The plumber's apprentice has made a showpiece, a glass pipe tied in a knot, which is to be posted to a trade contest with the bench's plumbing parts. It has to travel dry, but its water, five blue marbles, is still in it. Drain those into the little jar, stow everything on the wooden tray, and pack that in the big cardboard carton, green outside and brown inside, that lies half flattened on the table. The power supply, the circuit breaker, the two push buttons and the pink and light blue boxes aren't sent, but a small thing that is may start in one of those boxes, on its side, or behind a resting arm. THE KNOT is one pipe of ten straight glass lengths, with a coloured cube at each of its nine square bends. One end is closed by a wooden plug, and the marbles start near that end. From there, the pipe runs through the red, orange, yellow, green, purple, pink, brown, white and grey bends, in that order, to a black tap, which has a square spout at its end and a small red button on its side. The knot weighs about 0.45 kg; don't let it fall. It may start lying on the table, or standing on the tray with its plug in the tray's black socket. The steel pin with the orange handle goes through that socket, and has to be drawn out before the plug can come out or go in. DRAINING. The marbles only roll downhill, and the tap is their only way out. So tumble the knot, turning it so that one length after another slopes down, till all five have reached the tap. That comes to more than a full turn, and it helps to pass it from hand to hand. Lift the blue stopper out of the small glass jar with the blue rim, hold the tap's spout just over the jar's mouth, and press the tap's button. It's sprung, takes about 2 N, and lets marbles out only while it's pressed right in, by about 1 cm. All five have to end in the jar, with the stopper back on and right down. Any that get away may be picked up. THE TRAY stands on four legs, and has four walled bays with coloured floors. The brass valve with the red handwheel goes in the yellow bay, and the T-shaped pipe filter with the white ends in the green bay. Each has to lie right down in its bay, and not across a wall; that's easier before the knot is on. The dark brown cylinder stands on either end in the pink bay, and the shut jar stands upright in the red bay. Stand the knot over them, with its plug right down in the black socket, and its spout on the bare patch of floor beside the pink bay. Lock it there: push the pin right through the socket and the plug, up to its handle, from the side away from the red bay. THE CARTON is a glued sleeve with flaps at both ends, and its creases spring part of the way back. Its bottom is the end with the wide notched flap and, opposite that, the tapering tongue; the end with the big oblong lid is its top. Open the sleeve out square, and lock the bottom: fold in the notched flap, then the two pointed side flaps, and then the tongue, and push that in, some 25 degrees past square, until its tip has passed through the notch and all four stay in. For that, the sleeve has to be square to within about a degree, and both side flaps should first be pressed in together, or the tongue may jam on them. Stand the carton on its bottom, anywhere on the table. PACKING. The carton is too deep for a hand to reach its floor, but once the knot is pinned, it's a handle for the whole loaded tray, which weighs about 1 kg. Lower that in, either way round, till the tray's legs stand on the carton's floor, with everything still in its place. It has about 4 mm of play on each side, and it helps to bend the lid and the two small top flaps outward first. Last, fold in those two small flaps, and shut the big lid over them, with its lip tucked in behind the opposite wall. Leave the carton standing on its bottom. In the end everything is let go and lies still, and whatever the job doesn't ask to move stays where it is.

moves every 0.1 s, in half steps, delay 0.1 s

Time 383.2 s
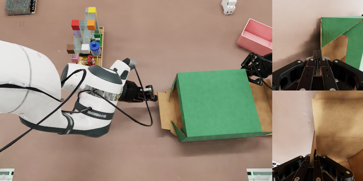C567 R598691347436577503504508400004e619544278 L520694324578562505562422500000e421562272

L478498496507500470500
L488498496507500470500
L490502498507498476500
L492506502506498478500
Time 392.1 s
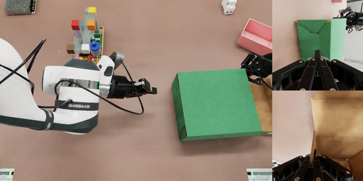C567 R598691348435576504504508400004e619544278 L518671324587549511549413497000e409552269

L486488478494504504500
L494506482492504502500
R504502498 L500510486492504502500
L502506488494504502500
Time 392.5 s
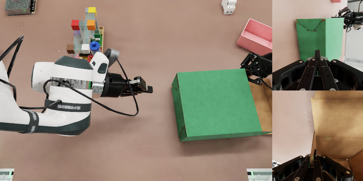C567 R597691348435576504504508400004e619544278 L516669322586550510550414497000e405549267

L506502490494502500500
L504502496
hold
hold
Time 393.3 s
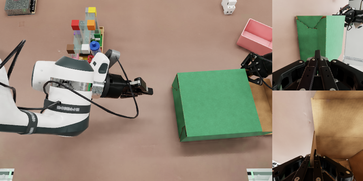C567 R598691348436577504504508400004e619544278 L516669321586550508550414499000e405549266

hold
hold
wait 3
R490480506504496498496 L488478502
R480460510508494494496 L476458501
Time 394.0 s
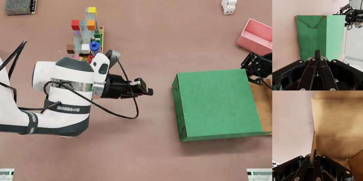C567 R598692347436577503505508400004e619544277 L516670321586550508550414499000e405548266

R460424519512490490496 L454424503
R441392525516488488496 L434392501502500500500
R423364530522486486496 L416374502510504502500
R411350528526484489496 L404368504516508502500
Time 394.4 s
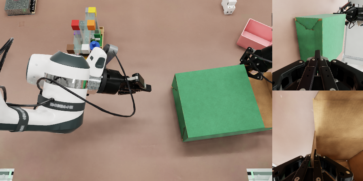C567 R594683352445584502514512402004e625541270 L512661323586551507551414497000e399545263

R408360518524484493496 L410390506522510502500
R414378508522486494496 L420416508524512503500
R426400502518486492496 L430440508526514503500
R450436497512490494496 L450462505520512502500
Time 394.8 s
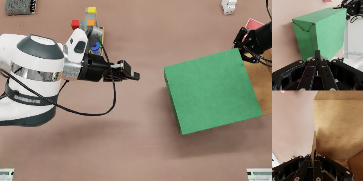C567 R582664356450586508524523406004e636538258 L502647325586551506551415485000e387540258

R450444499512490492496 L456468509524514503500
R450444503512488488496 L458466511528516503500
R440436507514486484496 L454460517532520503500
R450444505512490490496 L460462513526516501500
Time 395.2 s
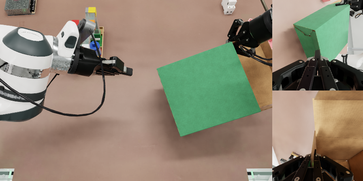C567 R574656357456589512533528410004e638537254 L498645328585553506552419473000e383539256

R446440507512490490496 L458458513528516501500
R448440507514488488496 L456456511530518501500
R442434509516486484496 L452454513534522501500
R452446505510490488496 L460458509528518499500
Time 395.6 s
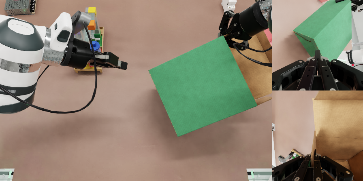C567 R566648359462591516542533415004e638537252 L494641331584554505551424460000e380538255

R446448505510490488496 L458458511528518499500
R446450503512488484496 L456458511530520499500
R438444505514484482496 L452454515534522501500
R426444500516482480496 L448450519536524501500
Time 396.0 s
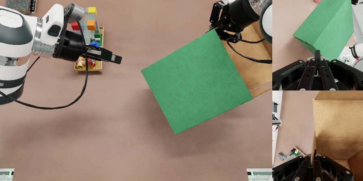C567 R557640360467591523550538422004e636537251 L490638334584555504548430447000e377537254

R422446500514482478496 L448446519538524499500
R424454500515484476496 L450448517538524499500
R424460502515484474496 L448448517538524499500
R420468506517484474496 L448448517538526501500
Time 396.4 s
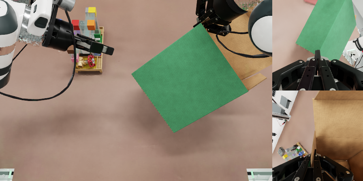C567 R545630359472591530561541432004e633537250 L484633338583555503542440432000e373537252

R424476508515484474496 L450450517536524501500
R418484506515484474496 L450448519538524499500
R414488506517482472496 L452446521540526499500
R420492506515484474496 L456448519538524499500
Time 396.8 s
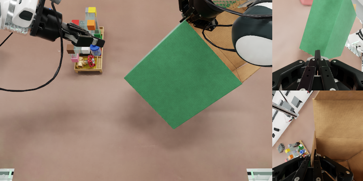C567 R533624358479590538572541444004e629537251 L478628341582557501534452419000e369536251

R416498502515484472496 L455446523538526499500
R410502500517482472496 L455442527540526499500
R420506500515486474496 L461444527536524497500
R412512494515484474496 L459440529538524497500
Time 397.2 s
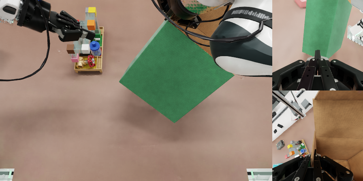C567 R522621358485587547582537457004e622537254 L472624344582557500524466409000e366536249

R408516492517482472496 L457440531540528499500
R418518492515486476496 L463444527538524499500
R412526488517484474496 L463442529538524499500
R410530488519484472496 L461442529538526497500
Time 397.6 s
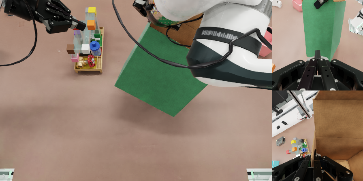C567 R510621356489583555589532469004e615539257 L466619348581558499513480403000e364536249

R420530490515486474496 L467448523534522497500
R416538486517484474496 L469450523530520497500
R412542486519484474496 L474454521528518499500
R424540488517486476496 L480458516524516499500
